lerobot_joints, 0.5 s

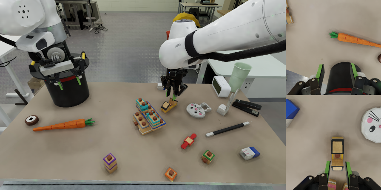R joints 39 14 -13 -113 4 127 73, 538 -141 81, 0 0 -100, -73 -68 0, 31. L joints -16 -24 -1 -133 -1 114 140, 425 271 222, 7 -4 -100, -46 89 -7, 54. Camera -64 7 562, 78 -1 -62, -1 -100 1
{"right_j1.pos": 39.0, "right_j2.pos": 13.6, "right_j3.pos": -13.2, "right_j4.pos": -112.8, "right_j5.pos": 4.0, "right_j6.pos": 126.6, "right_j7.pos": 73.2, "right_grip.pos": 37, "left_j1.pos": -16.0, "left_j2.pos": -23.7, "left_j3.pos": -0.8, "left_j4.pos": -133.1, "left_j5.pos": -1.0, "left_j6.pos": 114.3, "left_j7.pos": 139.7, "left_grip.pos": 66}

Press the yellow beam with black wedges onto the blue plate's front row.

{"right_j1.pos": 38.9, "right_j2.pos": 16.5, "right_j3.pos": -13.1, "right_j4.pos": -114.3, "right_j5.pos": 5.2, "right_j6.pos": 131.0, "right_j7.pos": 72.3, "right_grip.pos": 37, "left_j1.pos": -16.0, "left_j2.pos": -23.7, "left_j3.pos": -0.8, "left_j4.pos": -133.1, "left_j5.pos": -1.0, "left_j6.pos": 114.3, "left_j7.pos": 139.7, "left_grip.pos": 66}
